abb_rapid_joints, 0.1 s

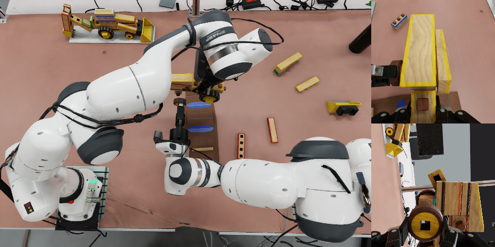R joints 101 41 -17 -104 -84 96 58, 313 69 225, 100 -4 5, -5 -9 99, 51. L joints -61 43 0 -58 17 75 -148, 368 8 260, 6 52 -85, 100 -7 2, 32. Camera -49 27 1057, 31 3 -95, 0 -100 -3
T_ROB_R: MoveAbsJ [101.2,41.3,-17.3,-104.3,-84.3,96.3,58.2], vmax, fine, tool0;
T_ROB_R: g_MoveTo 51.4;
T_ROB_L: MoveAbsJ [-61.4,43.0,-0.4,-58.4,17.1,75.2,-148.1], vmax, fine, tool0;
T_ROB_L: g_MoveTo 32.3;

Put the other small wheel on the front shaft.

T_ROB_R: MoveAbsJ [102.4,39.5,-16.6,-105.8,-82.4,94.7,59.4], vmax, fine, tool0;
T_ROB_R: g_MoveTo 10.9;
T_ROB_L: MoveAbsJ [-61.4,42.9,-0.4,-58.7,17.3,75.6,-147.8], vmax, fine, tool0;
T_ROB_L: g_MoveTo 0.0;
